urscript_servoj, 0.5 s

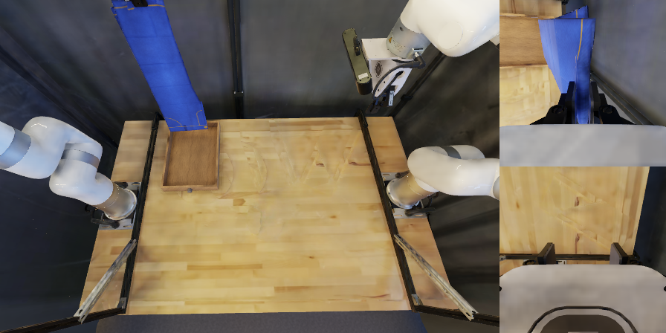R joints 271 -46 -327 58 23 97 -60, 161 -290 367, 0 0 -100, 100 0 0, 65. L joints -2 -15 31 105 24 105 -142, 315 290 567, 31 0 -95, 95 3 31, 12. Camera -281 56 890, 43 -1 -90, -4 -100 -1
servoj([4.7328, -0.8015, -5.7111, 1.0119, 0.4088, 1.6903, -1.0499]) # right
rq_move(67) # right
servoj([-0.0288, -0.2627, 0.5464, 1.8348, 0.4254, 1.8409, -2.4781]) # left
rq_move(221) # left

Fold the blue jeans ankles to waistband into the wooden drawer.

rq_move(65) # right
rq_move(255) # left
